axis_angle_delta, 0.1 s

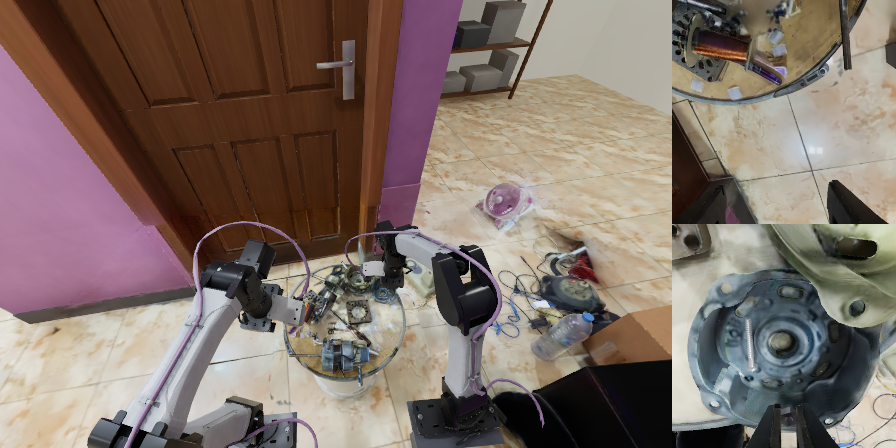R 354 -157 66, 1 1 -100, 98 -18 1, 6. L 207 180 221, 18 -9 -98, -96 20 -20, 45. Camera -107 26 860, 69 -3 -72, -7 -100 -3

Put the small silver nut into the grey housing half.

right position: -0.3 -0.2 -3.0; rotation: -0.31 0.94 0.13 1.6; gripper: 0.0
left position: 0.0 0.0 0.0; gripper: 4.5
